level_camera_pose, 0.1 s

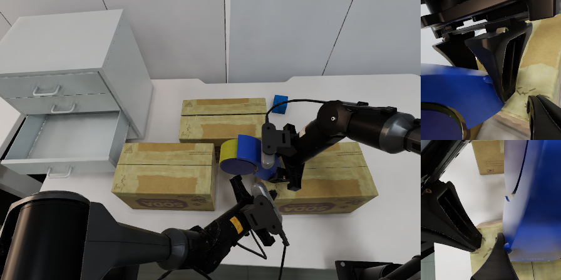R 115 528 247, -39 92 3, 11 2 99, 58. L 101 538 181, 70 41 59, 43 41 -80, 0. Camera 705, -6 84 53, 100 8 0
R529632312461592503511502599058 L525635295570541559543541420000

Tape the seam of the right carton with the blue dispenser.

R522632313460592504510500599018
